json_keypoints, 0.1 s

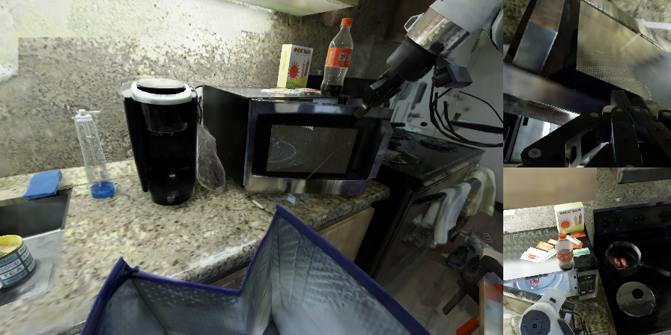R 520 -1 277, 50 -9 -86, 16 99 -1, 0. Camera 338 583 365, 61 -66 -43, -71 -70 7
{"arm": {"points": [459.8, 9.3, 380.0, 518.8, -11.3, 277.0, 521.9, 8.4, 276.8]}}

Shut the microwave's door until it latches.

{"arm": {"points": [500.4, -23.4, 377.9, 557.8, -43.6, 274.0, 561.2, -23.9, 274.0]}}
